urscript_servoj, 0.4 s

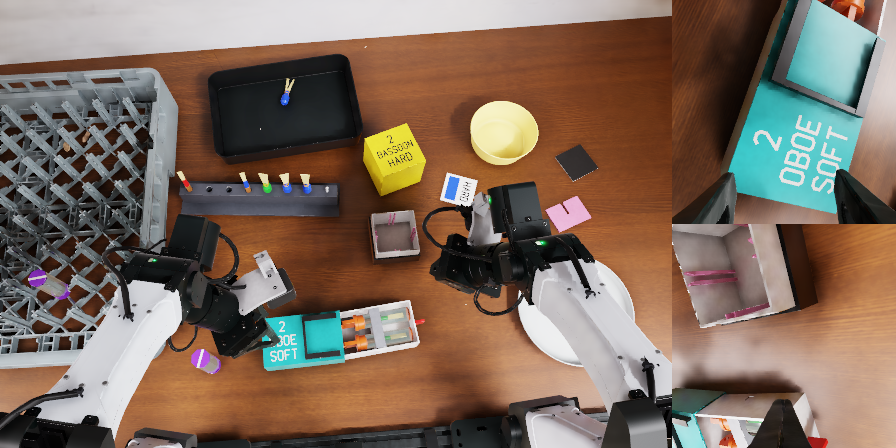R joints 4 76 41 -37 -27 27, 253 -153 85, 23 48 -85, -23 -82 -52, 0. L joints -12 80 44 -53 31 50, 187 114 82, -11 -51 -85, -88 -36 32, 47. Camera 21 11 915, 36 -2 -93, -8 -100 -1
servoj([0.0711, 1.3277, 0.7123, -0.6493, -0.4704, 0.4630]) # right
rq_move(255) # right
servoj([-0.2131, 1.4028, 0.7698, -0.9210, 0.5325, 0.8762]) # left
rq_move(126) # left

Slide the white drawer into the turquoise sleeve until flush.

servoj([0.1351, 1.2795, 0.7973, -0.8516, -0.3877, 0.8263]) # right
rq_move(254) # right
servoj([-0.0799, 1.3076, 0.6586, -0.8667, 0.7015, 1.2434]) # left
